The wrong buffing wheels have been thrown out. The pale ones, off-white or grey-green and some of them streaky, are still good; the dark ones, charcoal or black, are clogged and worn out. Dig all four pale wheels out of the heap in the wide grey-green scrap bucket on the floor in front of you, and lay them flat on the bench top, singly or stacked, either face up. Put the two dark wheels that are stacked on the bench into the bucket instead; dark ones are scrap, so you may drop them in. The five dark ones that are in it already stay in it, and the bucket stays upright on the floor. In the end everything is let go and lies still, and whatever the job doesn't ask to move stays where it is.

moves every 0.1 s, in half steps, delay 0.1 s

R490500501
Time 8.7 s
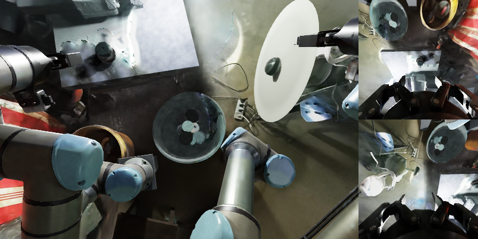C584 R592622320494588547401500487088 L423620303493587548401500486087

R465498503496498501500
R431498504492496501500
R400494506488496500500
R379492501488496498500
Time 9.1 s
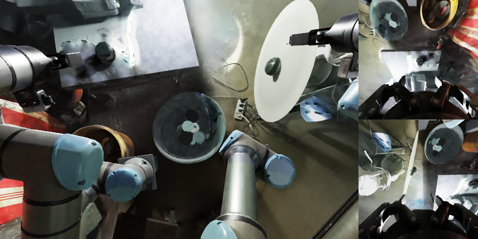C584 R582622320493590543401499486088 L423620303493587548401500486087

R371490498490496497500
R378490493493496495500
R398490492497498495500
R432492494
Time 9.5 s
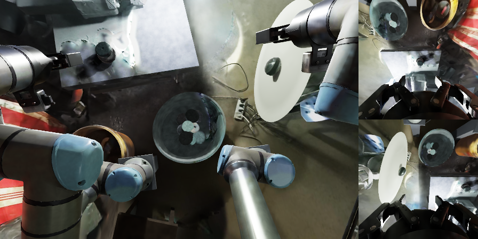C584 R558621319494592538401501484088 L423620303493587548401500486087

R468496498
R492498501
hold
hold
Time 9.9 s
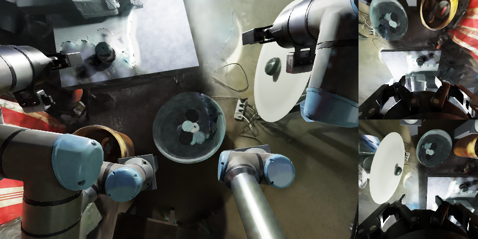C584 R556620319495592538401501484088 L423620303493587548401500486087

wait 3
R497508506
R487534520496498501500
R468576540492496503500
R448622553488494502500
R425660556486494502500
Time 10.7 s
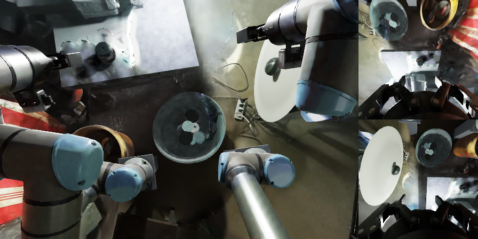C584 R550635326493594533402499481088 L423620303493587548401500486087

R409696546484492502500
R393726525480492501500
R385750496480492499500
R383760459478492497500
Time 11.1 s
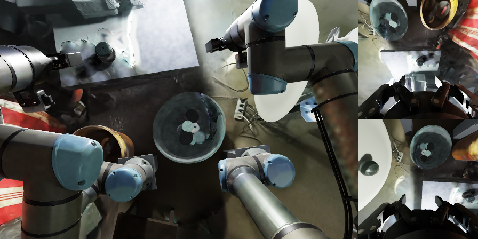C584 R533669331491597523403496477088 L423620303493587548401500486087

R390764422478492495500
R405754388478490495500
R425738362481492493500
R447710345483492492500
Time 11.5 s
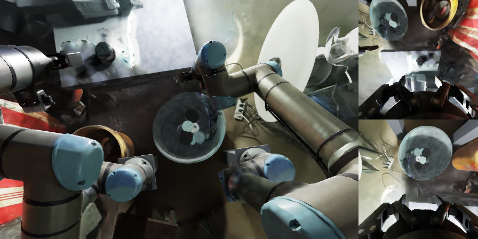C584 R515715314493599511404496472088 L423620303493587548401500486087

R468680340483492490500
R487646349487492490500
R500614371489494492500
R508580400493496493500
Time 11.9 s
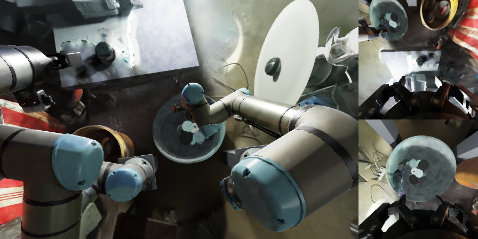C584 R511743287498600502405499468088 L423620303493587548401500486087

R509548437495498495500
R506520469
R503506490
hold
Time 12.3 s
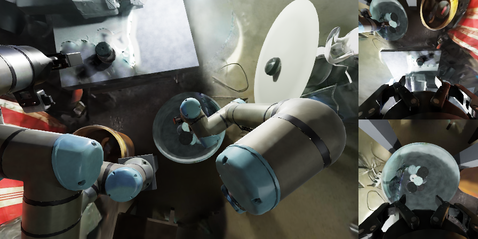C584 R512749279500600500405500468088 L423620303493587548401500486087

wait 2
R500508500
R497528506500504502500
R494556513497508504500
R491586519497514506500
R494610517497516506500
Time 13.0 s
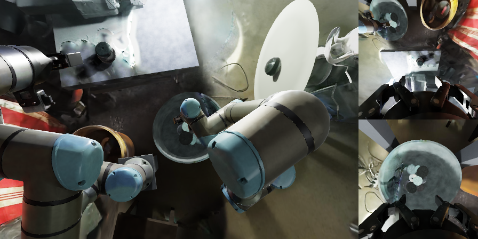C584 R511757281498600499404498471088 L423620303493587548401500486087

R501628510497518506500
R508638499497518506500
R514642488497518506500
R519638476497518506500
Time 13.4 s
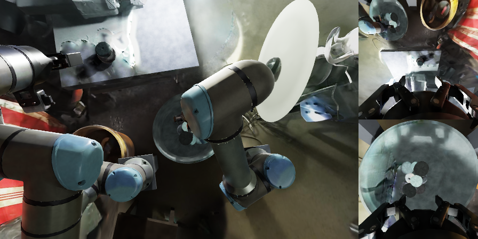C584 R512781282495600499402494482088 L423620303493587548401500486087

R523624469495518505500
R523604465495516505500
R521580469497512504500
R513550478500506502500
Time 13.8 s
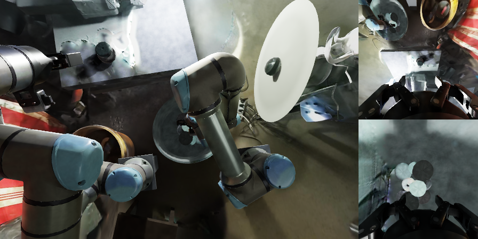C584 R515801276491600497401491492088 L423620303493587548401500486087

R507522491
R502506498
hold
hold
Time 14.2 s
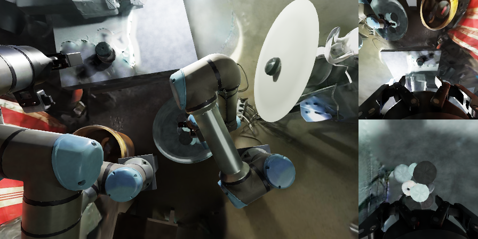C584 R516804275491600497401491493088 L423620303493587548401500486087

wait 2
R498508500
R496516499498500498500
R496516499
R498516498
R500518498
R498522500
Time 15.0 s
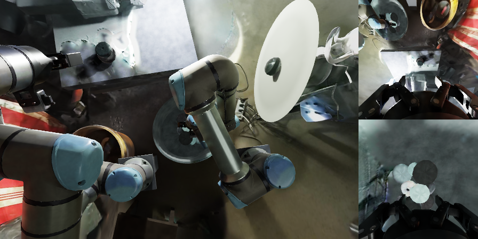C584 R516807275492600496401492493088 L423620303493587548401500486087

R498522500
R498516498
R498516498
R498516498
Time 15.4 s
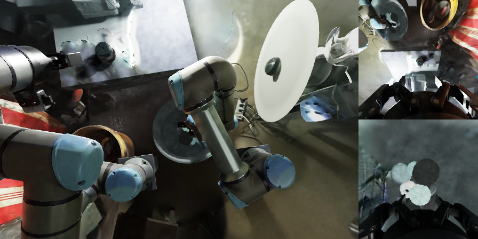C584 R516811275492600496401492493088 L423620303493587548401500486087

R498518498
R498516498
R498514500
R500512500
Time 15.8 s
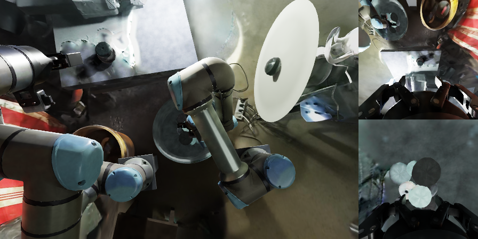C584 R515814274492600496401492493088 L423620303493587548401500486087

R500508498
R500508498
R498508500
R498510500
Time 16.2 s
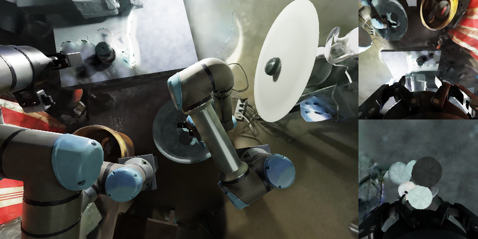C584 R515815274492600497401492493088 L423620303493587548401500486087

R498508500
R500508498
R500506498
R500506498
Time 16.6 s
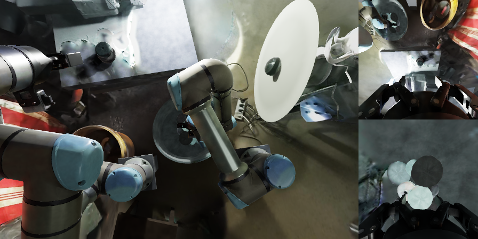C584 R515816274492600496401492493088 L423620303493587548401500486087

R500506500
R500506500
R500506500
R500506498
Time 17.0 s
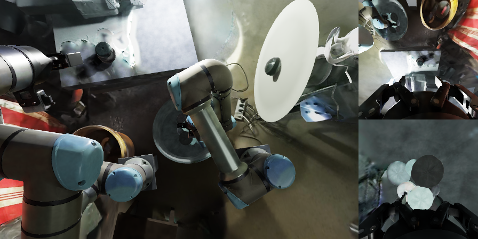C584 R515817274492600496401492493088 L423620303493587548401500486087

R498506500
R498506498
R498506500
R500506498
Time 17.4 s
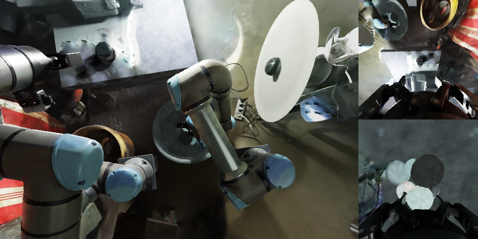C584 R515818274492600497401492493088 L423620303493587548401500486087

hold
hold
hold
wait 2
R500500498500500498460
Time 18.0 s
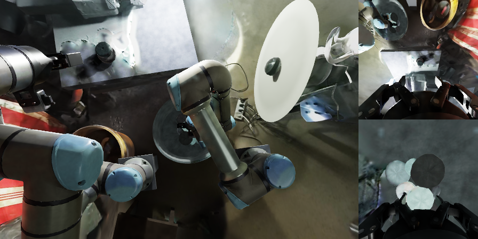C584 R515819274492600497401492493088 L423620303493587548401500486087

R500500498500500498460
R500500500500500498460
R499498504500500500460
R500498502500500500460
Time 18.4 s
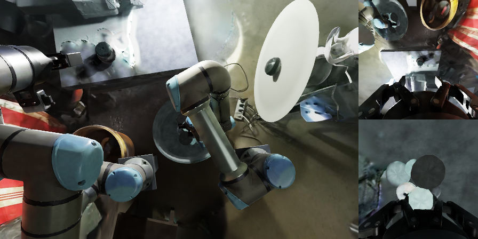C584 R515819274493600496401493493067 L423620303493587548401500486087

R500498502500500500460
R502468500500500500460
R504436503
R503398508
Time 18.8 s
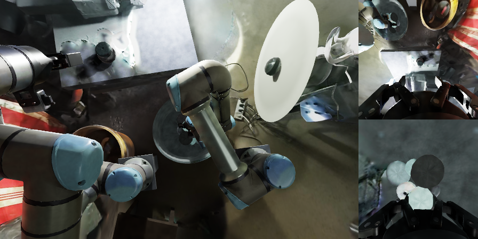C584 R515812274493600496401493493067 L423620303493587548401500486087

R500386516500498500490
R497376522500494498490
R495376523502492498490
R492374525503492496490
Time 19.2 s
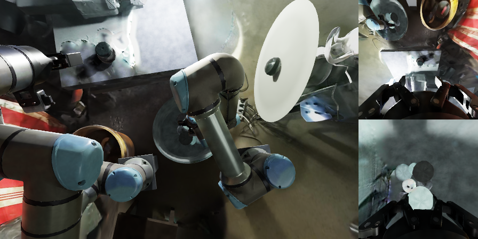C584 R515790278494600497401493490067 L423620303493587548401500486087

R492374525502494498490
R492376527501492496490
R492376527502492498490
R490376529503490496490
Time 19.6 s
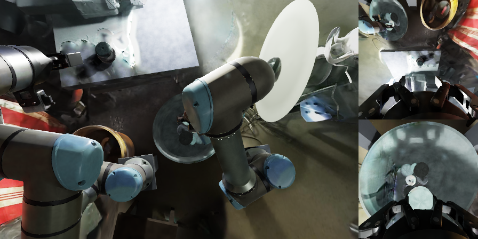C584 R513770283496600497401495486067 L423620303493587548401500486087

R490376527502492498490
R490376529501490496490
R492376531500490498490
R491376533503490496490
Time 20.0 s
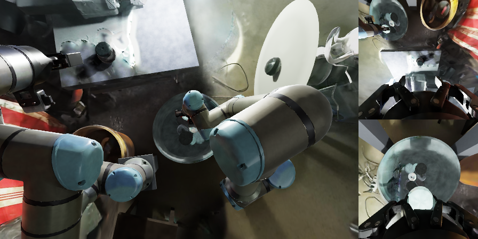C584 R512748287497600498402497480067 L423620303493587548401500486087

R489378533502492498490
R489376533503492496490
R489376533502490498490
R492376531503490496490
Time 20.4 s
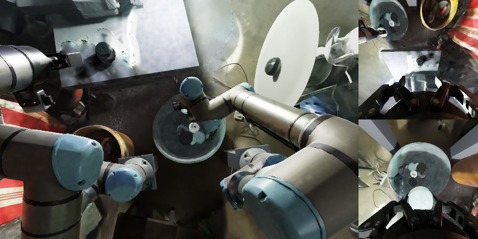C584 R510723294499600499404499474067 L423620303493587548401500486087

R490378531502490498490
R492396527500492498490
R493416521500494498490
R496456512
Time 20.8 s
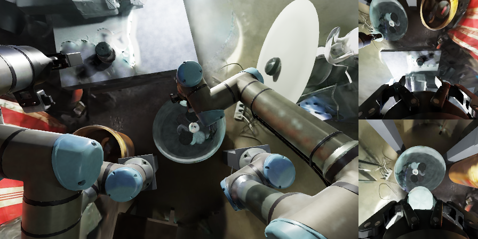C584 R508707298500600499405500469067 L423620303493587548401500486087

R499480506
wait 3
R497498510
R485496532
R470492569
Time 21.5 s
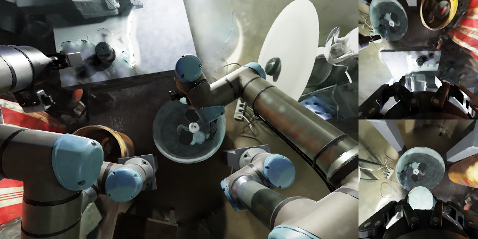C584 R507704300501600500405501469067 L423620303493587548401500486087

R457494605
R447496636
R441504657500498500490
R440512671
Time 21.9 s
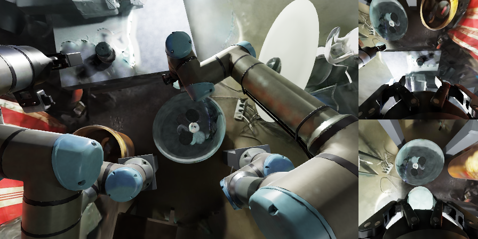C584 R498703322501600500405501469067 L423620303493587548401500486087

R441524677
R445534678
R452544669
R460552656
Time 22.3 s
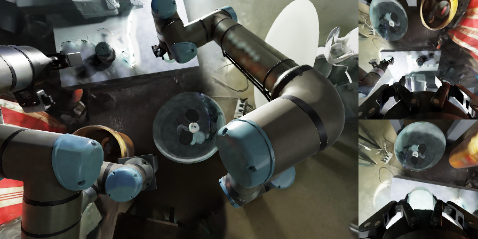C584 R488707354501600500405501468067 L423620303493587548401500486087

R467554635500498502490
R476552612
R484542583
R491530551
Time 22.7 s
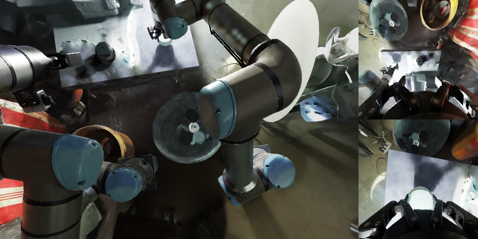C584 R483716376500600500405500467067 L423620303493587548401500486087

R497516522
R501506504
R502502500
hold
